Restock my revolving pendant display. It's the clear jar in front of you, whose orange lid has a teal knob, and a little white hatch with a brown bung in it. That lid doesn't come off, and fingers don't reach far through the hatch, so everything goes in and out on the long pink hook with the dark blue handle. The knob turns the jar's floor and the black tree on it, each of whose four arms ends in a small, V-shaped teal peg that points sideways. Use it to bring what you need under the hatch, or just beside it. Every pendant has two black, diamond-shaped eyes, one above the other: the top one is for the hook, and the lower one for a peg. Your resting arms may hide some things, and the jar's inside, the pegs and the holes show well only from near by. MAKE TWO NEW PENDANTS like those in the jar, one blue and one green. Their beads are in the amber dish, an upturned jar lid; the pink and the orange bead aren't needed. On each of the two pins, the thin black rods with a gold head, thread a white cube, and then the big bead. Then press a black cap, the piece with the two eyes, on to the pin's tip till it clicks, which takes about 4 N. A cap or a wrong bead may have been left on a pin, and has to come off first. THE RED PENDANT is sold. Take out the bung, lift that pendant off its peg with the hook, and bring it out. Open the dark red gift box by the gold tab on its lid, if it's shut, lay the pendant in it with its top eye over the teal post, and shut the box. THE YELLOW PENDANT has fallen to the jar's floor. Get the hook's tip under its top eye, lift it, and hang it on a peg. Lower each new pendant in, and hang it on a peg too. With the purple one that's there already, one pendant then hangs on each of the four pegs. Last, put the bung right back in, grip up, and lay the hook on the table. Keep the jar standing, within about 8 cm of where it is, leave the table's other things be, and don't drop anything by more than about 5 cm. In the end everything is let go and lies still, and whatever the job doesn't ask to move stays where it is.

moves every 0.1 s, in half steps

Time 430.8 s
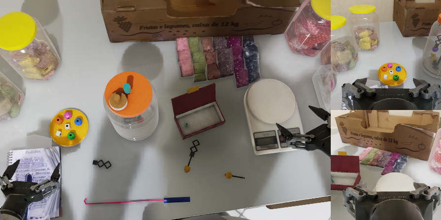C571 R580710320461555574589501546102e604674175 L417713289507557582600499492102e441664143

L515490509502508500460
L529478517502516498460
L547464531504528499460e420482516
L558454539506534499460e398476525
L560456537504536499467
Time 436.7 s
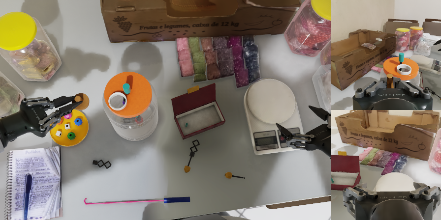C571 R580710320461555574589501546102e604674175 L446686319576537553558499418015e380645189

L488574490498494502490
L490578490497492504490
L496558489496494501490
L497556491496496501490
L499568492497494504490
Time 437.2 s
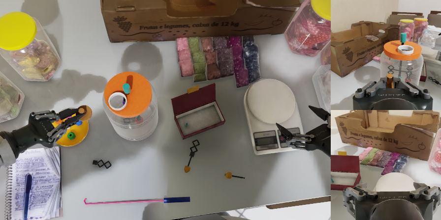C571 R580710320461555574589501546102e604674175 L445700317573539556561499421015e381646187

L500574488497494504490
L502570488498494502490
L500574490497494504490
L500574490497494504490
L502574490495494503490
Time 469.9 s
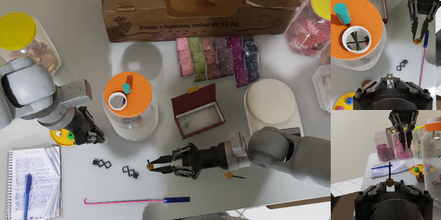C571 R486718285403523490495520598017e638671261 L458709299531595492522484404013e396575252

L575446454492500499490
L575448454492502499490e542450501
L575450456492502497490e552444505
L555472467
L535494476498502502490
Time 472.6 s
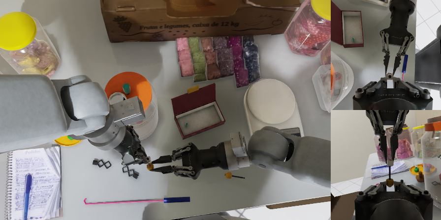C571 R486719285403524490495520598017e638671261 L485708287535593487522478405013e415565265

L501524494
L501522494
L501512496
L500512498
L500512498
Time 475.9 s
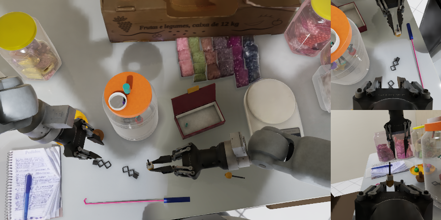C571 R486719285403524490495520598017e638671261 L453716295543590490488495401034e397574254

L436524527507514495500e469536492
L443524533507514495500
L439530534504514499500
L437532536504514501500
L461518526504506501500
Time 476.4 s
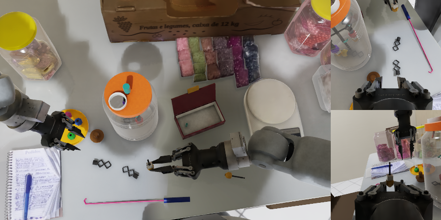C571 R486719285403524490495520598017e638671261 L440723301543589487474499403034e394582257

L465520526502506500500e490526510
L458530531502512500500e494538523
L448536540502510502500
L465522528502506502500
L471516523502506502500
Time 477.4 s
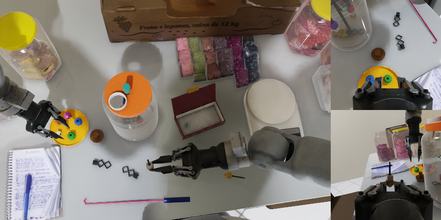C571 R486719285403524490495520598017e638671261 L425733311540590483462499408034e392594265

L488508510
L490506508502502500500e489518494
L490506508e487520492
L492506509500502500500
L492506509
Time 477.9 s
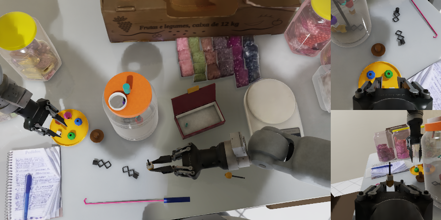C571 R486719285403524490495520598017e638671261 L423735313539590482460499409034e391598265

L495502505
Le491508492
Le492506490
hold
hold
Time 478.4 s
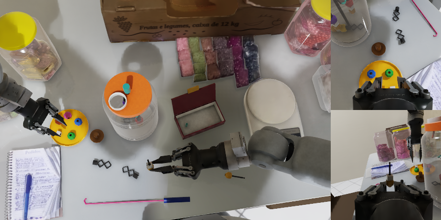C571 R486719285403524490495520598017e638671261 L422735313539590482459499409034e390599265

hold
L504510501
L508518499
L511528494
L515532495502498500500e494524501
L517534493e492528501
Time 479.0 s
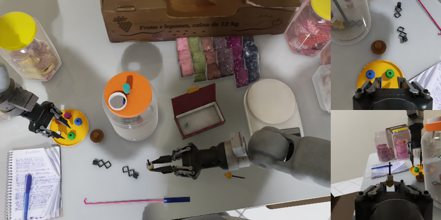C571 R486719285403524490495520598017e638671261 L424741312539591483460500408034e390602266

L522534492
L515520495498500498478
L507506497498500500478
L501498504500500500484
L502498502500502500491
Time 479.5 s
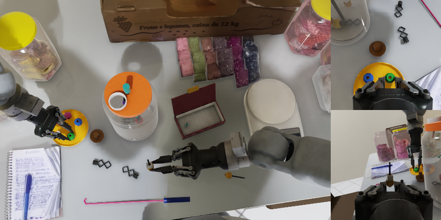C571 R486719285403524490495520598017e638671261 L426745311539590483461499408022e390605266

L502498502500502500491
L502500502502500500491
L500480502
L502458498
L500448500
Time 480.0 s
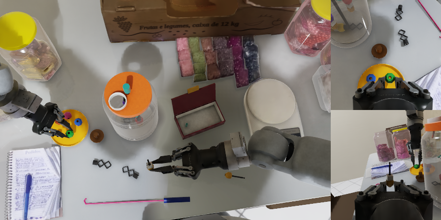C571 R486719285403524490495520598017e638671261 L426739312539591483461500408022e389602264

L501450496e486484467
L501472496e488496478
L504492501
hold
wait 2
L518486489496494499490
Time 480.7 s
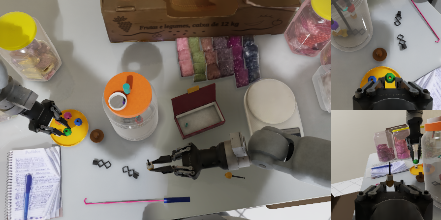C571 R486719285403524490495520598017e638671261 L427734311539590483462500408022e387599260

L536472482494488499490
L560454470492480499490
L574444458490474498490
L585440454491476496490
L585440454488476498490
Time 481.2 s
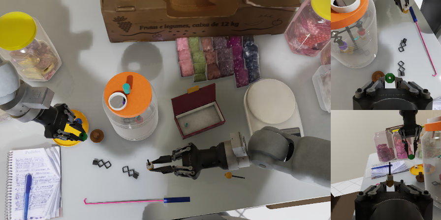C571 R486719285403524490495520598017e638671261 L443721304543589486483492402022e386593252

L583440454488474498490
L583438456490474498490e486488455
L581440455490476498490e486492455
L587438458491476496490
L583438458491476496490
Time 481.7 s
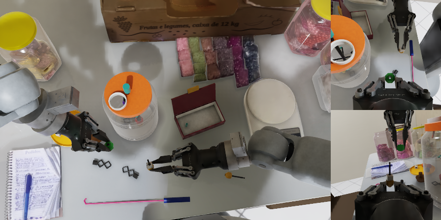C571 R486719285403524490495520598017e638671261 L462707295547587488506483402022e384589243

L581440455492476499490
L565462465494482499490
L547484474496490499490
L531496483496492499490e520468512
L519498487e526458513
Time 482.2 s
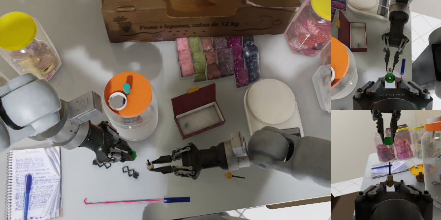C571 R486719285403524490495520598017e638671261 L477698288551586491521477405022e385585241

L505510493
L507516495
L507518493
L507514495e519478518
L507512497e523472518
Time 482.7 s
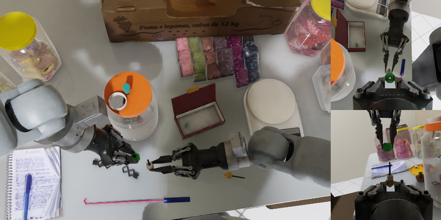C571 R486719285403524490495520598017e638671261 L479701287550586491521477405022e388581245

L503512496
L503512496
L505512495
L503506496e511490508
Le509488504
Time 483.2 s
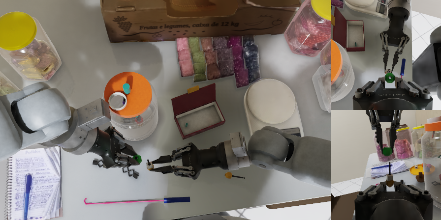C571 R486719285403524490495520598017e638671261 L480703286550586490521477405022e390579248

hold
hold
hold
L513502504
L525504507
L529504507
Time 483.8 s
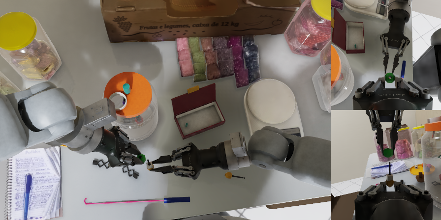C571 R486719285403524490495520598017e638671261 L483704287550586491521477405022e392579251

L529504509
L515508505
L504510501
L500512500e509494508
L500512498e508494510
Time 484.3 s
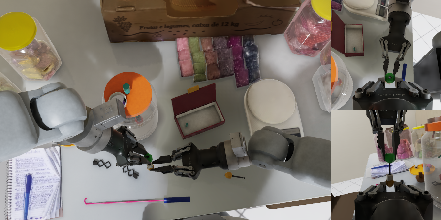C571 R486719285403524490495520598017e638671261 L486706287550586491521477405022e395579255

L498514498
L500514498
L501516496
R498494500 L501518496
R498496500 L501516496
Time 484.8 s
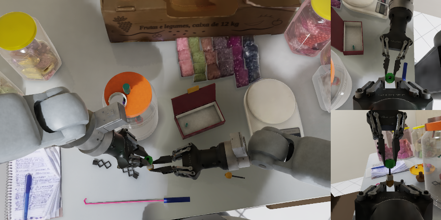C571 R486719285403524490495520598017e638671261 L486709287550586491521477405022e395580258

L500514498
L500514498
L500514498
L500512498
L500508500
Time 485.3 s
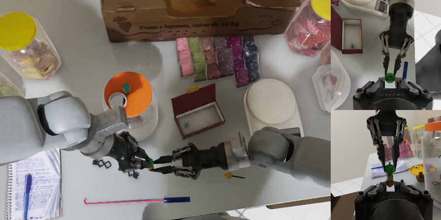C571 R486719285403523490495520598017e638671261 L487712286550586491521477405022e396581259

hold
hold
hold
L500500500502500500514
L500500500502500500512
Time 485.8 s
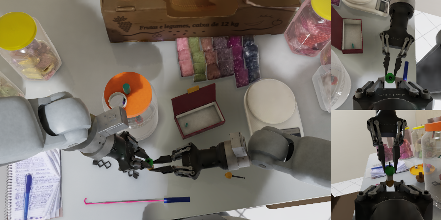C571 R486718285403523490495520598017e638671261 L487713286550586491521478405027e396581260

L500500500500500500509
hold
hold
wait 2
L494488501
L486474501
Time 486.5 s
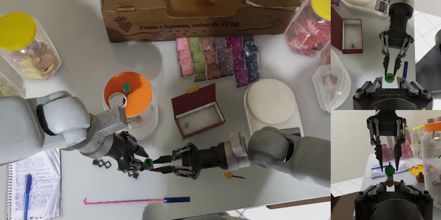C571 R486718285403523490495520598017e638671261 L486711286550586491521477405032e395581258

L476476500502504498500
L471486493505508497500
L473518481507514495500
L479546470507522495500
L487542469503516496500
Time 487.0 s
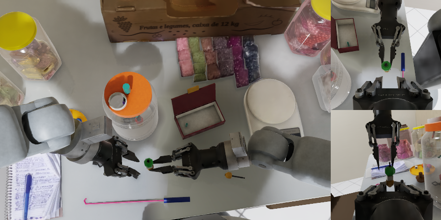C571 R486718285403523490495520598017e638671261 L480714282551585489508482402032e391583254

L483542479505518495500e486532508
L479554480509526494500
L484538485503514496500
L489530496503514494500
L486536501508524491500
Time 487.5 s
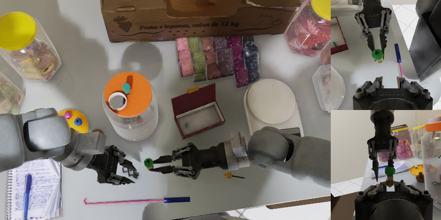C571 R486718285403523490495520598017e638671261 L476724279554583484488488401032e390589258

L481538503505526493500
L484532509503524494500
L487530518505524493500
L486528522506526491500e505534529
L486526522503524492500e505534527
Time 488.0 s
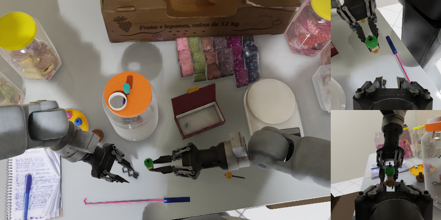C571 R486718285403523490495520598017e638671261 L473732280555579474464494407032e392596265

L490522523503520492500
L493516519503516494500
L494510513502508498500
L496508509502508498500
L497508508503510496500
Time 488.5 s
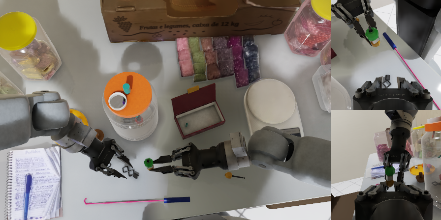C571 R486718285403523490495520598017e638671261 L472735283555577469453498412032e394600270

L494510509503510496500
L494510509503510496500
L496510509501512496500
L496508509500508498500
L499504508
